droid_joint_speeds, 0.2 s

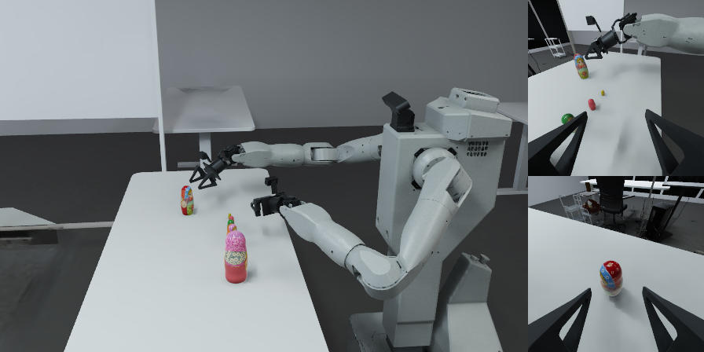R joints -59 -48 50 70 -56 -34 19, 856 -320 122, 77 42 -47, 48 -87 1, 78. L joints 51 41 -61 -110 62 25 5, 592 -79 128, 43 -87 -26, -90 -44 0, 88. Torso joints -520. Base. Camera 732 1765 911, -7 -94 -34, -100 8 0

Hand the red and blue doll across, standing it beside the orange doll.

[-0.12, 0.33, 0.14, -0.42, 0.14, 0.14, 0.09, 0.11, 0.00, 0.00, 0.00, 0.00, 0.00, 0.00, 0.00, 0.01, 0.000, 0.000, 0.000, 0.00]
